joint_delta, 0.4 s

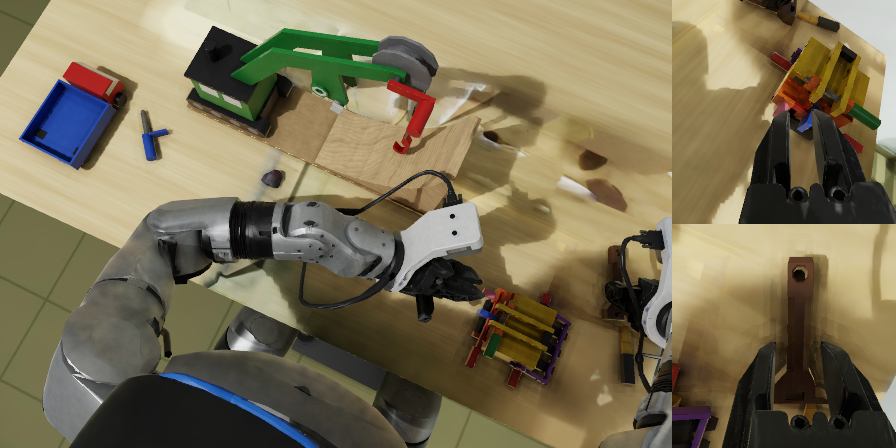R joints -48 -55 57 52 48 35 40, 323 -317 23, 35 13 -93, 34 -94 0, 30. L joints -42 24 -61 -3 -71 32 4, 231 -129 82, 19 -87 -45, -82 -39 42, 14. Camera 107 -5 712, 19 9 -98, 43 -90 0

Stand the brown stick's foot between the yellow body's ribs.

R495525504543487477512502 L500500500500500500500501
